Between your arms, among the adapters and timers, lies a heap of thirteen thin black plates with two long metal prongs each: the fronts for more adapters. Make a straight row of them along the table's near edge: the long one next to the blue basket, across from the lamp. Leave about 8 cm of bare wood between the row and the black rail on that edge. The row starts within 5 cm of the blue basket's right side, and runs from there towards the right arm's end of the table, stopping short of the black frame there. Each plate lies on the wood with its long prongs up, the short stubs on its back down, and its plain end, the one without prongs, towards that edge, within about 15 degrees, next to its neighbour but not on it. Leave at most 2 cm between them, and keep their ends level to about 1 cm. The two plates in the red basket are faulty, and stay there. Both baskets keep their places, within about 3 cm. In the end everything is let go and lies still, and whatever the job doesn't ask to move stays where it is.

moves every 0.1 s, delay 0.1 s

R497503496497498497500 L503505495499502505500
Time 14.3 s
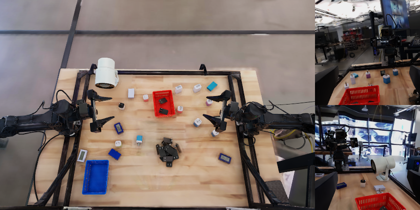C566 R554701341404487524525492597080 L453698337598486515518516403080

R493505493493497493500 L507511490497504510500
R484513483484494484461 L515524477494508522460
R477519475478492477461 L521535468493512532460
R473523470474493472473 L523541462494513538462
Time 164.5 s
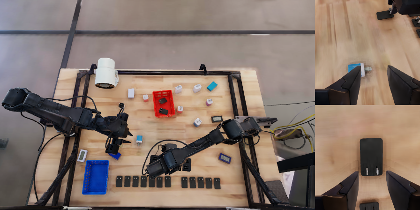C566 R516754284501600507600500492031 L470729310565575486479500402029

R500508501
R500504500500500500478
R501502500500500500478
R500501500501500500487
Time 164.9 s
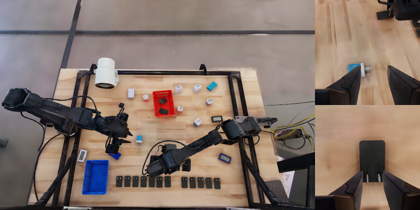C566 R516757284501600507600500492019 L470729310565575486479500402029

R500501500500500500494
R499499500500500500495
R500500501500500500495
R500496500
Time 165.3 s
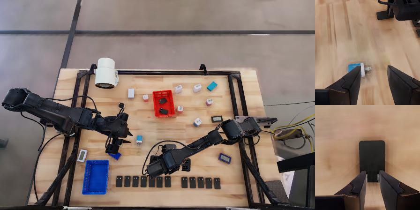C566 R516757284501600507600500492015 L470729310565575486479500402029

R501492500
R501480499
R500470499
R500472499
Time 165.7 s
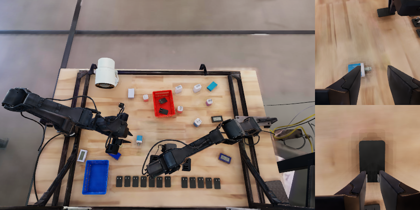C566 R516751284500600507600500492015 L470729310565575486479500402029

R500480499
R500490499
R500496500
hold
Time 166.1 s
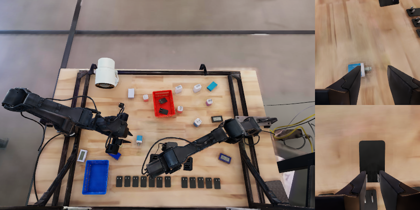C566 R517745284501600507600500493015 L470729310565575486479500402029

hold
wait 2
R501499499500492499490
R502499497500484499490
R503497493499464498490
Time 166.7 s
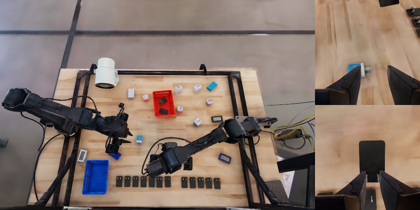C566 R517745284501600507600499498015 L470729310565575486479500402029

R505496490498449497504
R504495489498441497500
R505495489498440497490
R505494488497439498490
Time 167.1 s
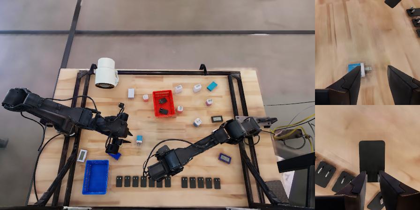C566 R519743280501600504571496570015 L470729310565575486479500402029

R505495489497439498504
R505498488497440499500
R505500489497440500490
R506506489497440500490
